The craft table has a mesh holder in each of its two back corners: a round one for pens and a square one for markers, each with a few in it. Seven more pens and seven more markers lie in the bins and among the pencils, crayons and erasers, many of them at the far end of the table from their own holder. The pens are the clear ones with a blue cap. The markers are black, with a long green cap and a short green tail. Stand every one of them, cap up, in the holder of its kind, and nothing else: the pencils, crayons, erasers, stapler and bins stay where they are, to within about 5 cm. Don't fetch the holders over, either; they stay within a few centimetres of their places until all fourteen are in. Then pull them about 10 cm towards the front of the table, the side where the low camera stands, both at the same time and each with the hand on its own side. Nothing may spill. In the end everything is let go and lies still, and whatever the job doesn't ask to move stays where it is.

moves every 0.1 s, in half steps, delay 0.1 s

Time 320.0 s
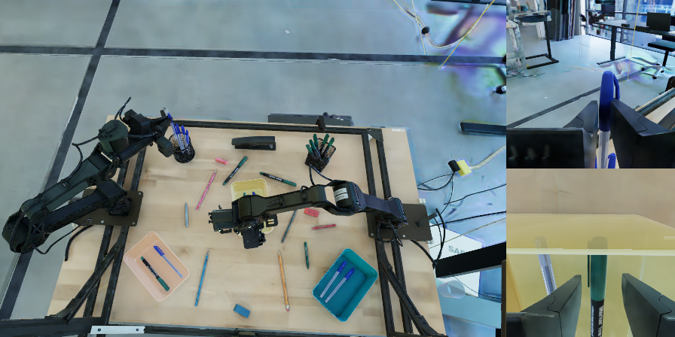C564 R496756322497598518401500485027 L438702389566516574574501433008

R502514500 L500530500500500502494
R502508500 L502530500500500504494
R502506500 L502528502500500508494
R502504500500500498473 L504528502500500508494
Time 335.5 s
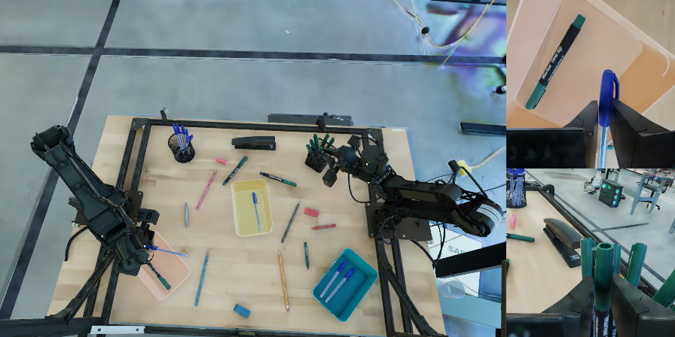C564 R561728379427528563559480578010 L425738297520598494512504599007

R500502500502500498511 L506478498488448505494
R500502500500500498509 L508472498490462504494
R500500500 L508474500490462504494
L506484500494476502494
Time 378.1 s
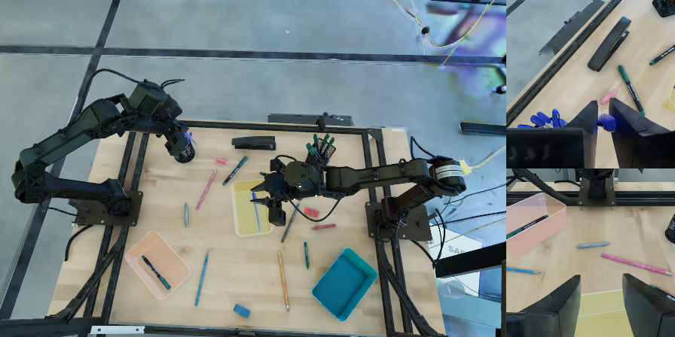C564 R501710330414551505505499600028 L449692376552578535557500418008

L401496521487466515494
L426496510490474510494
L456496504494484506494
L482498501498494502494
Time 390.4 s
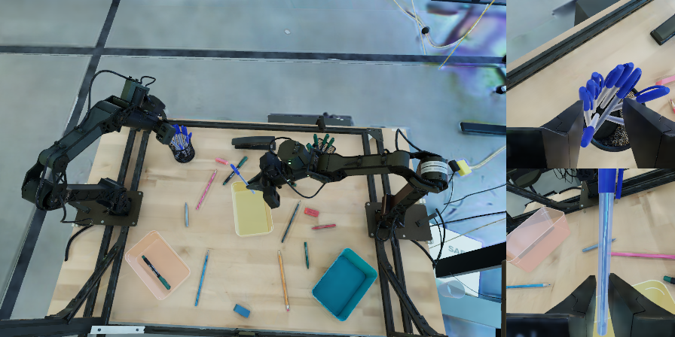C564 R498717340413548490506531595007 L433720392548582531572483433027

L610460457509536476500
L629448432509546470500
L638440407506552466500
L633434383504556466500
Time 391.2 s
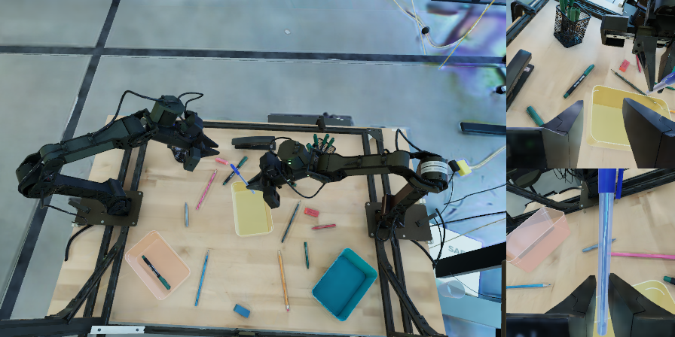C564 R498717340413548490506531595007 L476699357585552492509470405027

L525474435497522488500
L509490474498510496500
L502498494
hold
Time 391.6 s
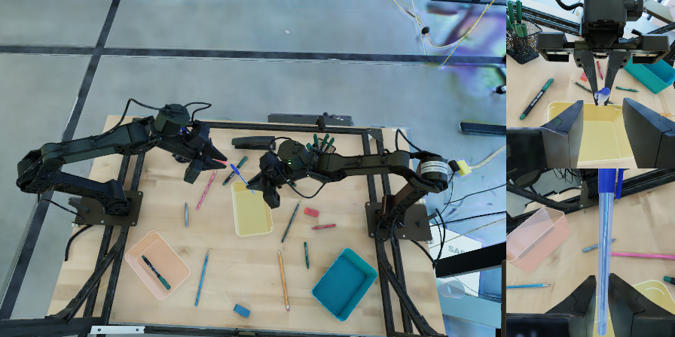C564 R498717340413548490506531595007 L481694345586546479494468405027

hold
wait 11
L508504496
L516508493
L522510491
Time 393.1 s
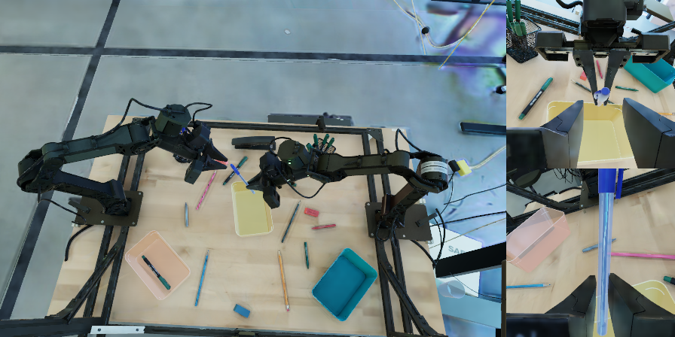C564 R498717340413548490506531595007 L482695345586546479494468405027

L522512493
L522510493
L522512493
L522512495
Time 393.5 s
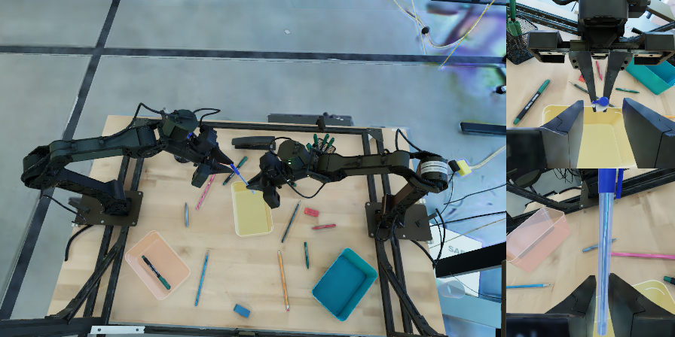C564 R498717340413548490506531595007 L486697343586546479494468405027

L522510495
L514506497
L510502500500500498495
L510504498500500500495
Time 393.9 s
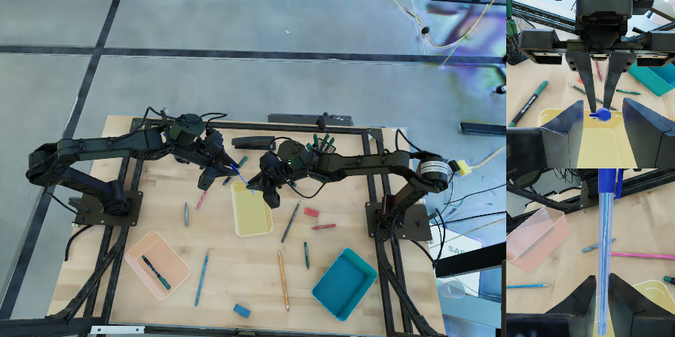C564 R498717340413548490506531595007 L490699342586546479494468405027

L508502500500500500475
L504500500500500500477
L500500500500500500489
L500498500500500498494
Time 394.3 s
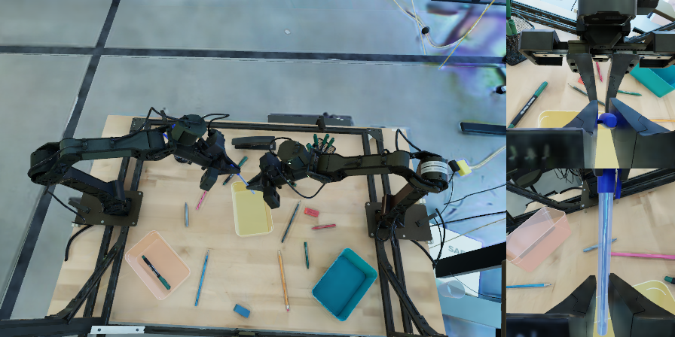C564 R498716340413548490506531595007 L491700342586546479494468405008

R502500500500500500522 L500498502500500500494
R500498500500500500522 L500498500500500500494
R500500500500500500517
hold
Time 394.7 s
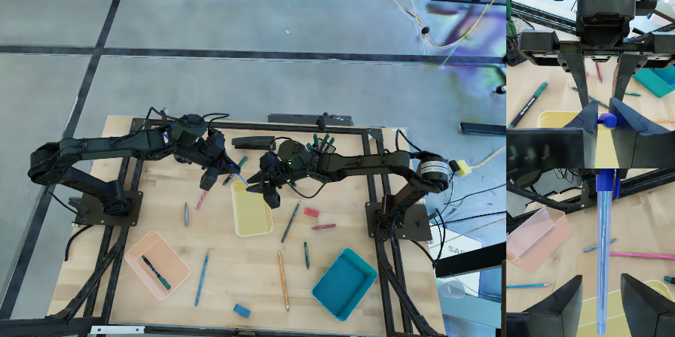C564 R498716340413548490506531595026 L491699342586546479494468405008

hold
hold
R504490500 L494490500
R510482500 L490478500
R512474499 L488474501
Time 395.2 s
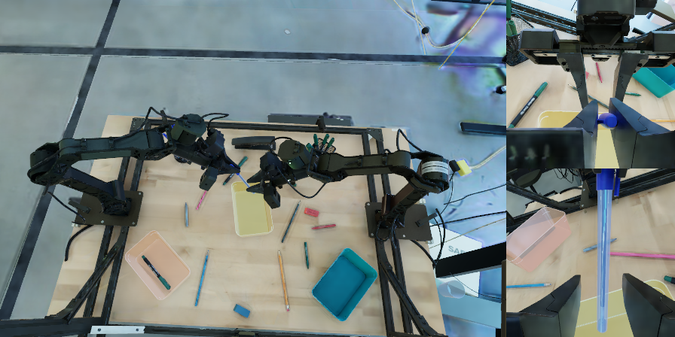C564 R499715340413548490506531595028 L490698342586546479494468405008

R512472499 L488474499
R512472501 L488474501
R512474501 L488472501
R508484500 L492484500
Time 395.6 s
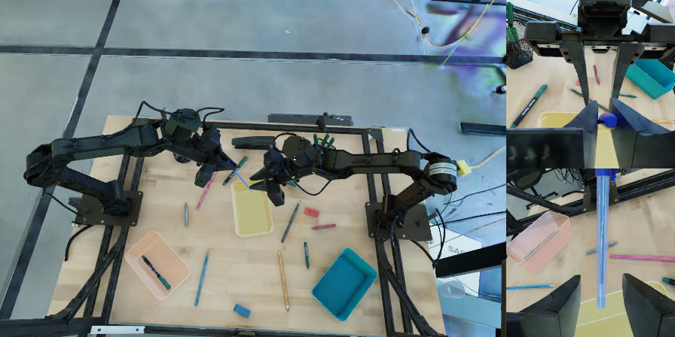C564 R501710340413548490506531595028 L488693342586546479494468406008

R502492500 L496494498
hold
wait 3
L498500506502498502494
L489500527502490506494
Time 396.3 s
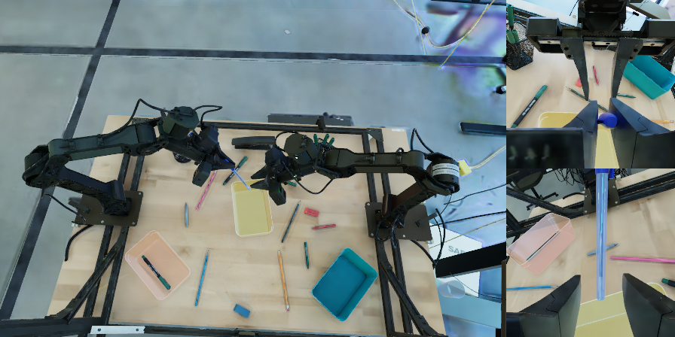C564 R501708340413548490506531595028 L487692342586546479494468405008

L474502551505478512494
L458502576505470518494
L440500589507464522494
L421502596507458526494
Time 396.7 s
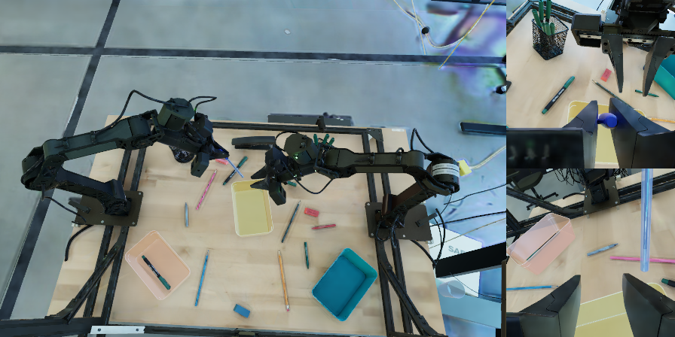C564 R501709340413548490506531595028 L480692356583556496515472405008

L402502593507454530494
L388502588506452532494
L377500574504454534494
L373498558504456534494
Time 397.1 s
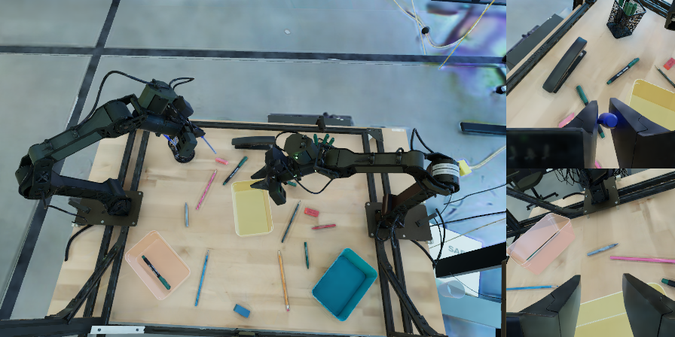C564 R501709340413548490506531595028 L458692373565572523549483415008

L374496542502460532494
L385494526499466528494
L401496515499472526494
L424496506499478520494
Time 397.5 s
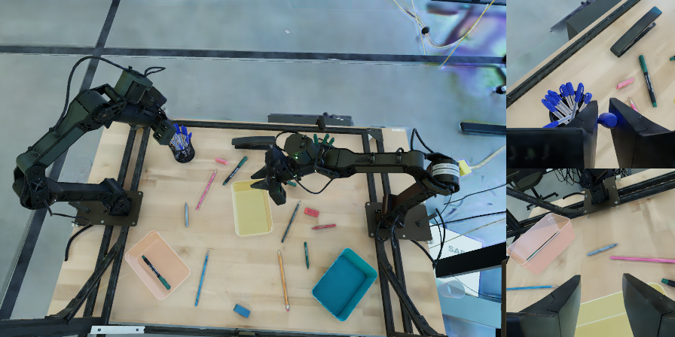C564 R501709340413548490506531595028 L436691379542583536570496429008

L454498502501486512494
L482498499500494504494
hold
hold
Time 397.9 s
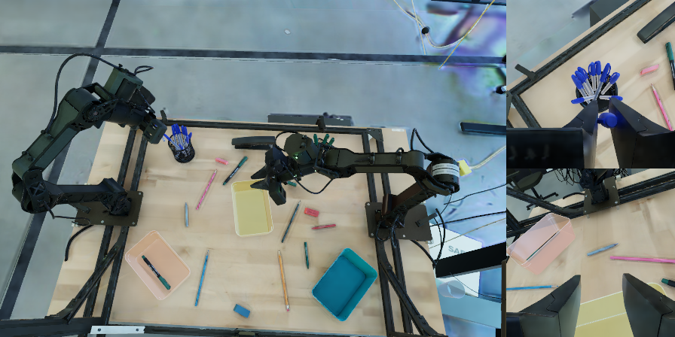C564 R501709340413548490506531595028 L430691380535585539574500433008

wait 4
R512500495 L510498510
R519502489 L517500517
R523502489 L521502521
R523500489 L521502519
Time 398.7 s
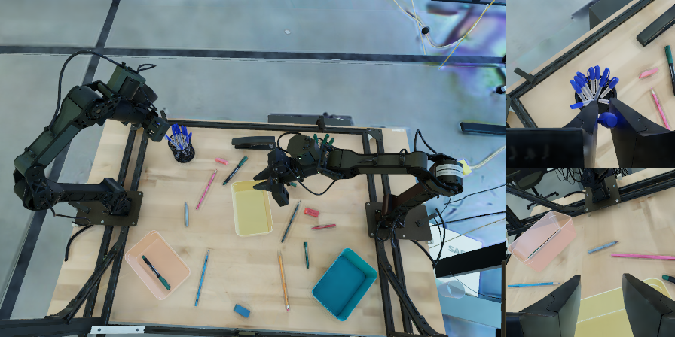C564 R504709339413548490506531595028 L432691382535585539574500433008

R525500489 L521504519
R525498489 L521508519
R525500489 L519512519
R523500489 L517516517
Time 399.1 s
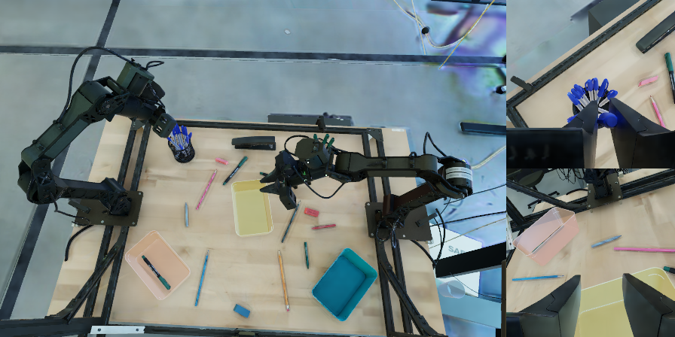C564 R509708336413548490506531595028 L436692385535585539574500433008

R523500489 L515522513
R523500489 L513524511
R525498489 L506528508
R525498489 L504530504
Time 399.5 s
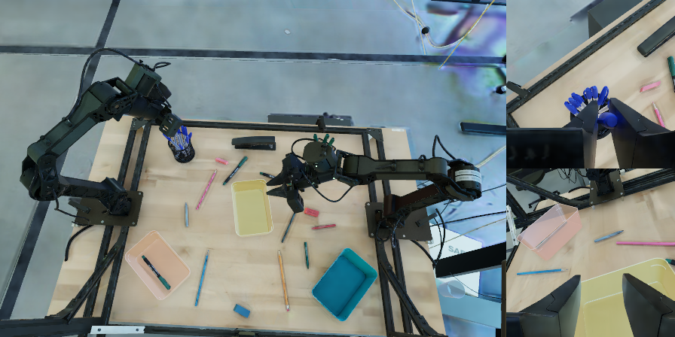C564 R513708334413548490506531595028 L439696388535585539574500433008

R523500489 L502530502
R524500491 L500528502
R526502491 L502530500
R525498489 L502530498
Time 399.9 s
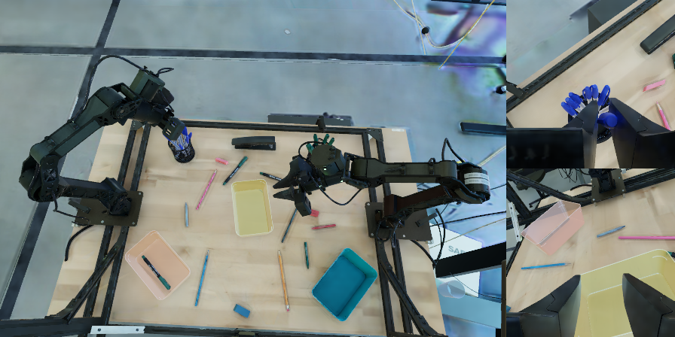C564 R519708332413548490506530595028 L439703388535585538574500433008

R523498489 L504528498502500504494
R523500489 L504528498
R523500489 L504528498502500506494
R525500489 L504530498502500506494
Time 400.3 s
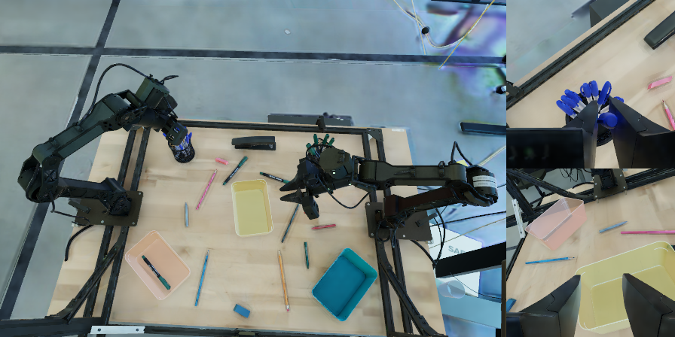C564 R523708330413548490506530595028 L440708388533586539574502433008

R516498493 L506528496504500506494
R504500498 L506530496
L506530496502500506494
L506528498
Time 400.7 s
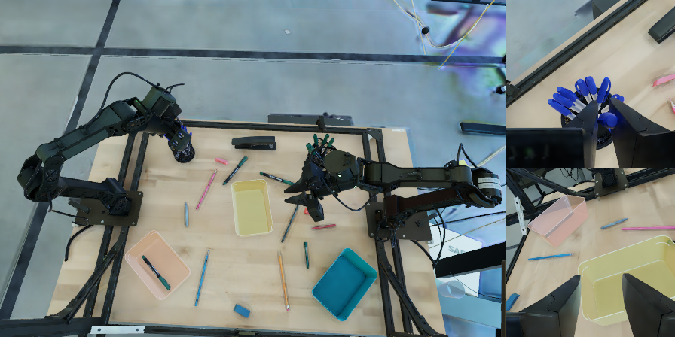C564 R526708328413548490506530595028 L441713387531586541574506433008

L504528498502500506494
L504530498502500506494
L506530498502500506494
L506530498502500504494
